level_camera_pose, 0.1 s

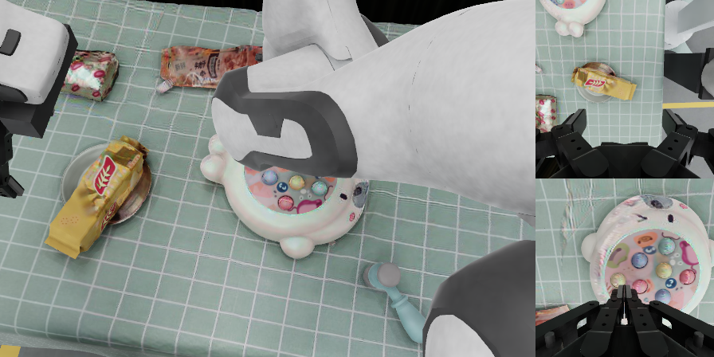R 38 735 403, 0 100 3, -21 3 -98, 2. L -242 522 265, -1 100 0, -18 0 -98, 85. Camera 840, 0 91 41, 100 0 0
R510684351500600503479503402002 L439631316499600500482500402085

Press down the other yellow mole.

R510689354500600500480500402000
